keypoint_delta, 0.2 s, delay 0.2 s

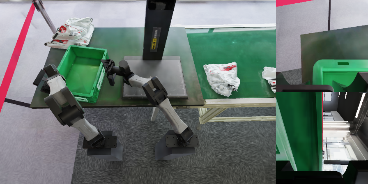R -235 800 657, -97 1 26, -1 -100 1, 41. L -514 832 432, -69 72 10, 15 1 99, 52. Camera 914, 1 88 47, 100 -1 0

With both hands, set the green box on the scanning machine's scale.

R506504504501507500499498501 L500500500501500504499500495
